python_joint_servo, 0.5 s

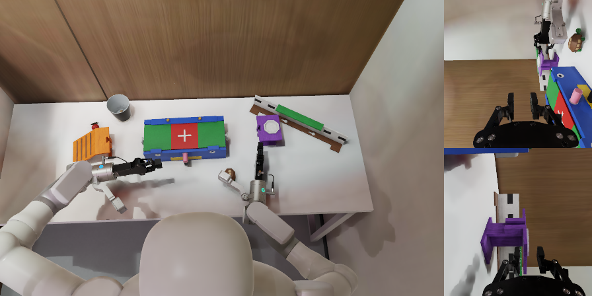R joints 13 33 -49 -97 -50 51 -12, 543 -195 81, 99 -13 0, 0 0 100, 24. L joints -80 61 111 -79 44 -52 52, 444 159 188, 16 -99 -1, 0 0 -100, 23. Camera 1 -25 1228, 43 -2 -90, -3 -100 1
right.servo_j([0.218, 0.578, -0.860, -1.685, -0.869, 0.891, -0.213])
right.gripper.move(0.024)
left.servo_j([-1.392, 1.073, 1.946, -1.371, 0.776, -0.903, 0.910])
left.gripper.move(0.023)

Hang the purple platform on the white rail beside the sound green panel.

right.servo_j([0.194, 0.528, -0.820, -1.662, -0.933, 0.928, -0.188])
left.servo_j([-1.430, 1.013, 1.936, -1.434, 0.743, -0.926, 0.843])
left.gripper.move(0.024)
